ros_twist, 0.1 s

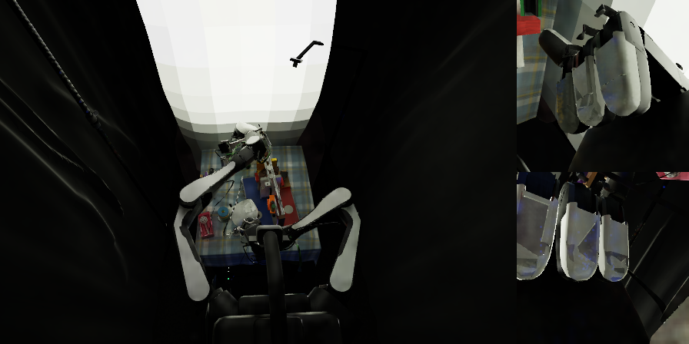R 265 77 136, -3 42 -90, -97 -22 -7, 68, tips 39 121 72, 43 30 86, 26 79 3, 39 82 -12, 57 74 -22. L 595 69 146, -9 -1 -100, 99 13 -9, 38, tips 22 -104 81, 24 -45 87, 19 -76 14, 35 -76 4, 52 -75 -7. Camera -126 46 1162, 52 -3 -85, -4 -100 1

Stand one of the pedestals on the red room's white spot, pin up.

right_twist: {linear: {x: 0.016, y: -0.022, z: -0.164}, angular: {x: -0.22, y: 0.05, z: -0.11}}
right_gripper: {position: 0.066}
right_thumb: {thumb_x: 0.000, thumb_y: 0.000, thumb_z: 0.000}
right_index: {index_x: 0.000, index_y: 0.000, index_z: 0.000}
right_middle: {middle_x: 0.000, middle_y: 0.000, middle_z: 0.000}
right_ring: {ring_x: 0.000, ring_y: 0.000, ring_z: 0.000}
right_little: {little_x: 0.000, little_y: 0.000, little_z: 0.000}
left_twist: {linear: {x: 0.000, y: 0.000, z: 0.000}, angular: {x: 0.00, y: 0.00, z: 0.00}}
left_gripper: {position: 0.044}
left_thumb: {thumb_x: 0.000, thumb_y: 0.000, thumb_z: 0.000}
left_index: {index_x: 0.000, index_y: 0.000, index_z: 0.000}
left_middle: {middle_x: 0.000, middle_y: 0.000, middle_z: 0.000}
left_ring: {ring_x: 0.000, ring_y: 0.000, ring_z: 0.000}
left_little: {little_x: 0.000, little_y: 0.000, little_z: 0.000}
